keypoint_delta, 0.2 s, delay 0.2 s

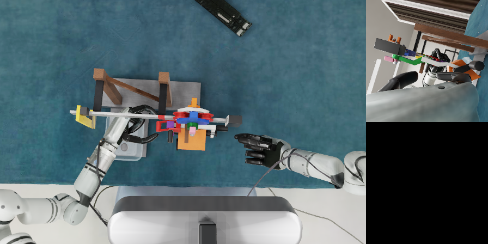R 148 948 137, -91 -21 36, -11 95 28, 30, tips 1 102 111, -9 127 137, -14 82 80, -29 82 69, -48 84 66. L -73 954 172, 100 -3 -5, 5 1 100, 40, tips -4 93 117, 13 126 139, 14 82 75, 29 81 63, 47 85 58. Camera 1135, 0 98 19, 100 0 0

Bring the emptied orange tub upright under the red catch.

R519504571469578400491571445t500500500i500499500m500500500 L504500500499498470502499531t499504494i500493498
